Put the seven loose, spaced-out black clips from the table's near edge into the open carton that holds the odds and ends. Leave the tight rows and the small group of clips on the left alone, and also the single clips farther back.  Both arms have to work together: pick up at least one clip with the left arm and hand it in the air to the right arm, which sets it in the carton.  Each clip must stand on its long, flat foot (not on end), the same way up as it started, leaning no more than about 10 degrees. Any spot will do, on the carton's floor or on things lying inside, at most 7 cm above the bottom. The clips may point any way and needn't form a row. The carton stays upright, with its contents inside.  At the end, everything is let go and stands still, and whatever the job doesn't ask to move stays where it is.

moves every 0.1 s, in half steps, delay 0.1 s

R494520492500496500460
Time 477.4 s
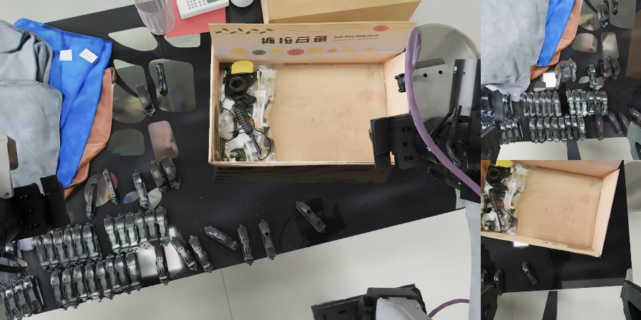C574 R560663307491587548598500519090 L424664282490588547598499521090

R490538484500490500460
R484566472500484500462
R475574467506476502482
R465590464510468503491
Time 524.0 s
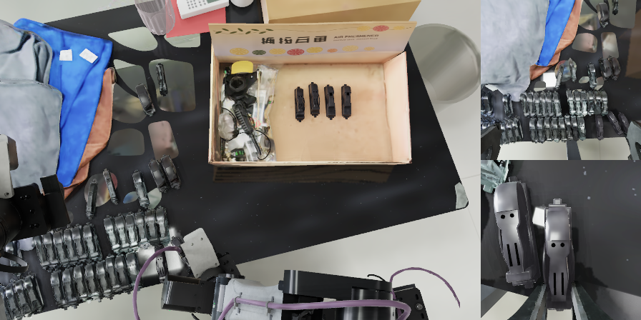C574 R482749262478590538587500549017 L424664282490588547598499521090

R501414496498498499507
R501376511501500503500
R505354525501504503500
R534370563502512501500
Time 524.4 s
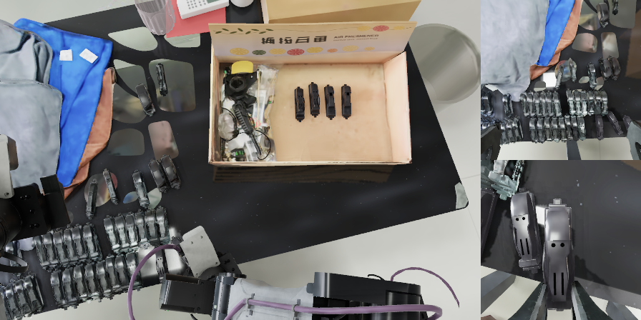C574 R482738263478590537587501549017 L424664282490588547598499521090

R561396593499516496500
R584442617499520491500
R584468624499518491500
R573478626499514496500
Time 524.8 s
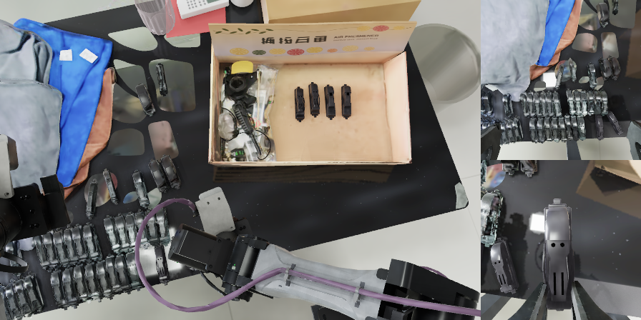C574 R491725280483590540593501537017 L424664282490588547598499521090

R565480626500512500500
R557478630501512503500
R549478635504512506500
R543480642504512506500
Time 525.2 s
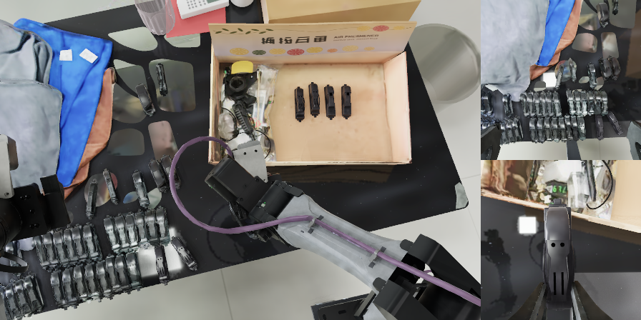C574 R506725301492592539598499522017 L424664282490588547598499521090

R547482643505512504500
R546482645507514504500
R548482646507514504500
R543502640507512504500
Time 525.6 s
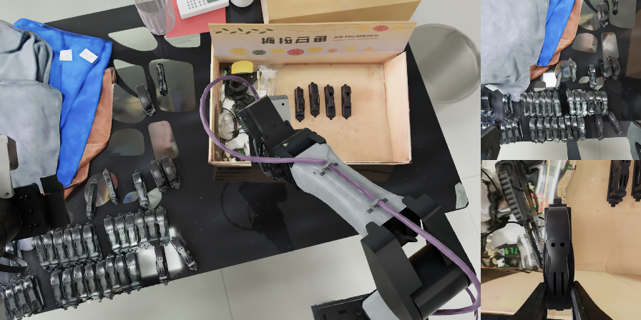C574 R518726324498592540600499509017 L424664282490588547598499521090

R540522632505512504500
R524546602505506504500
R509558578505502504500
R494546553507498504500
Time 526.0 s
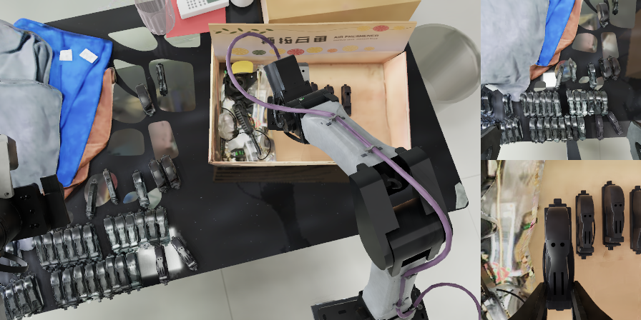C574 R527733342502592539600498499017 L424664282490588547598499521090

R486530544509496505500
R481502538513496506500
R481484534513496506500
R485478529511498506500
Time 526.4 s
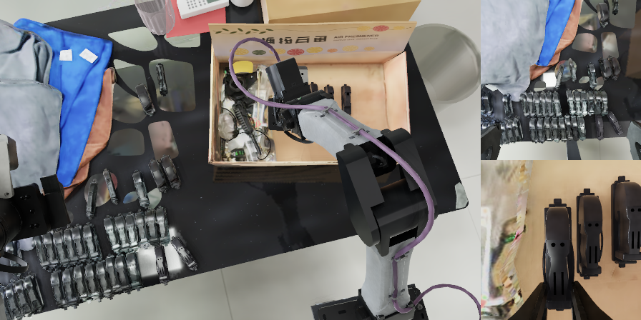C574 R527742344502592538600498500017 L424664282490588547598499521090

R486480525509498505500
R486480523507498504500
R487480521508498502500
R490484518508498502500
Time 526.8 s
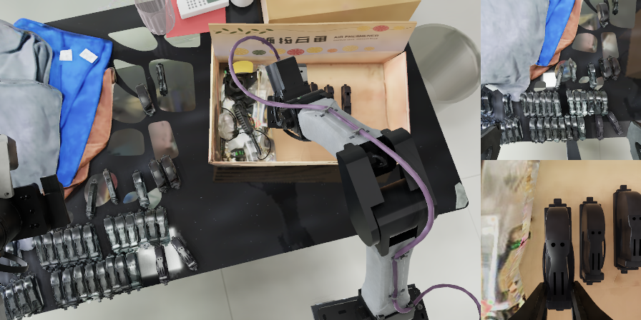C574 R526741346500592540600499500017 L424664282490588547598499521090

R494494506
R497498501
hold
hold
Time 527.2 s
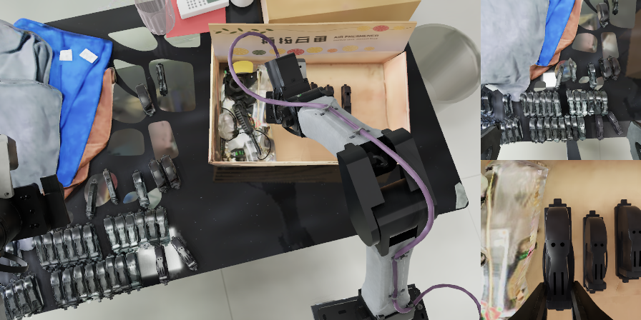C574 R525739348499591543600500501017 L424664282490588547598499521090

hold
R502516501
R504534506
R504548508
R505560504
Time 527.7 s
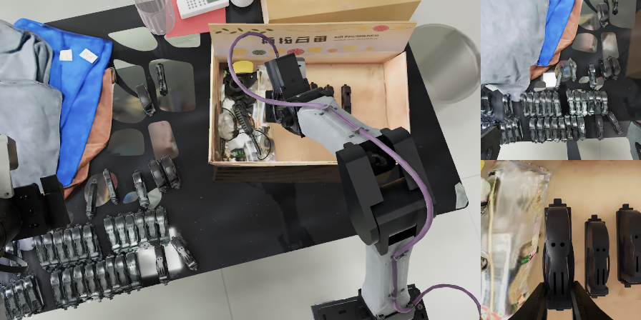C574 R525740349499590544600501501017 L424664282490588547598499521090

R506550502
R505536504
R506520502500502500514
R506514500498502499511
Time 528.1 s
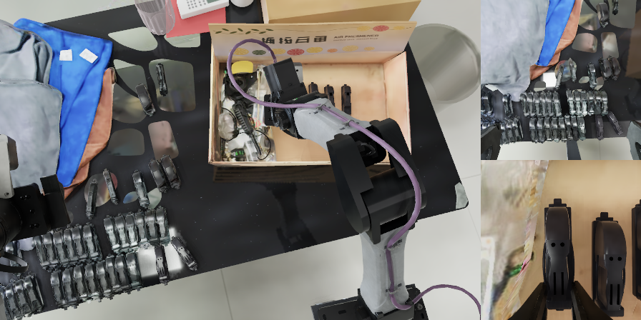C574 R525747350499590543600500502019 L424664282490588547598499521090

R508512496498502499506
R508512496
R508514496
R508514494
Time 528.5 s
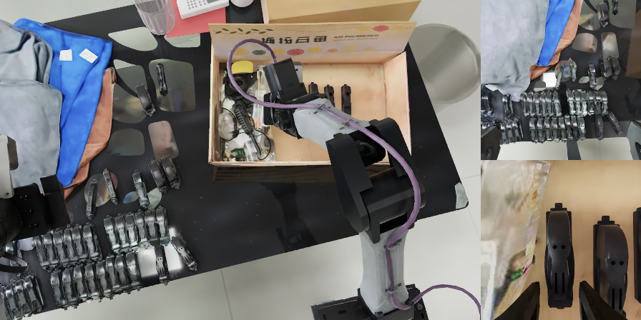C574 R524747351499590544600501502028 L424664282490588547598499521090

R508490488
R505464485
R500426473
R499388464
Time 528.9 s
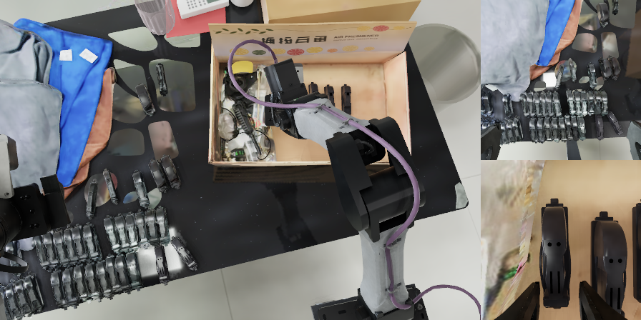C574 R525748349500591542600500501028 L424664282490588547598499521090

R481360441500494500505
R467358418498490499505
R444398379490482497500
R431440354483476493500
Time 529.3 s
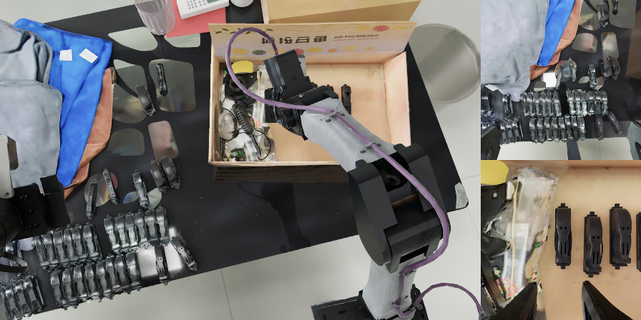C574 R524730346498590545600501503032 L424664282490588547598499521090

R429478341480474489500
R430494343480474489500
R432494350484476491500
R432486357488478492500
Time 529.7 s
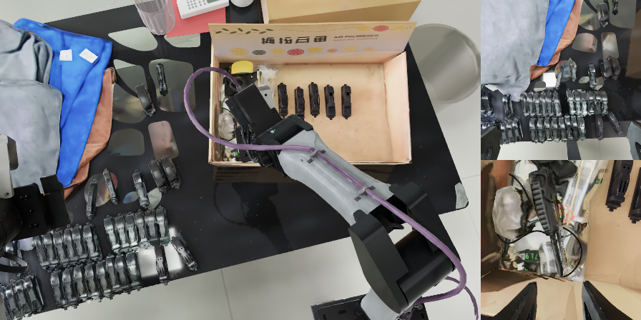C574 R508724321492593535597499523032 L424664282490588547598499521090

R433482361489478494500
R433482361491478495500
R437484362489478494500
R437486362490478493500
